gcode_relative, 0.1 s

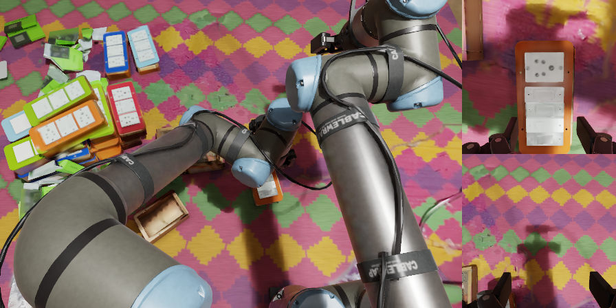R 548 -287 410, 47 0 -88, 2 -100 1, 88. L 380 -155 95, 0 0 -100, 24 -97 0, 69. Camera 25 -36 974, 42 -2 -91, 1 -100 2

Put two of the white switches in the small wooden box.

T2 G91 G1 X1.1 Y0.3 Z-4.8
